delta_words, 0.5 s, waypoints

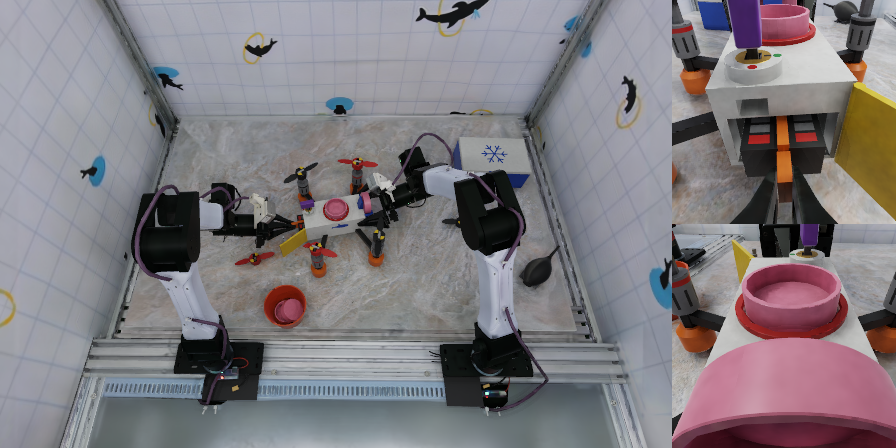R 41 868 529, -94 28 -21, -21 3 98, 74. L -135 884 496, 96 24 11, 12 -2 -99, 7. Camera 950, -2 87 49, 100 2 0

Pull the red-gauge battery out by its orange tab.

R right 14 down 1 away 7 cw 2 tipleft 1 close 41 L left 4 down 1 tipaway 0 close 7
